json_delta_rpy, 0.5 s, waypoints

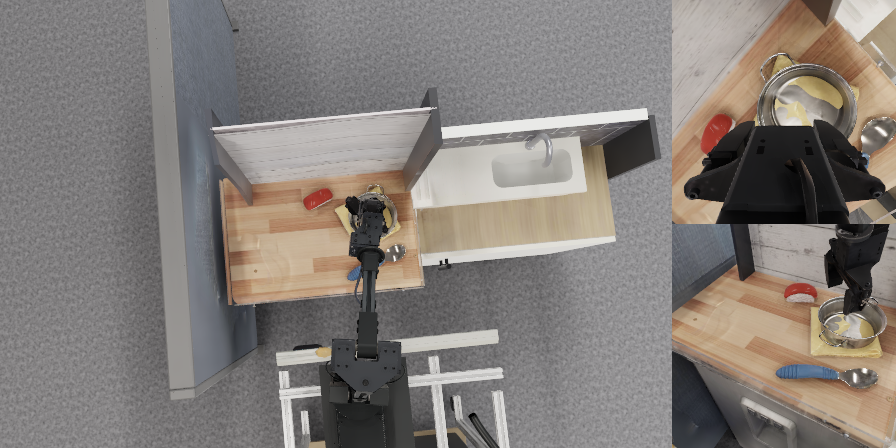R 339 -44 73, 20 2 -98, -69 -71 -15, 49. Camera 184 21 1293, 11 -1 -99, -9 -100 0

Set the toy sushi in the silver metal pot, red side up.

{"arm": {"position": {"x": 30.8, "y": 105.2, "z": -12.7}, "rotation": {"roll": -7.1, "pitch": -9.3, "yaw": -18.2}, "grip": 0.97}}
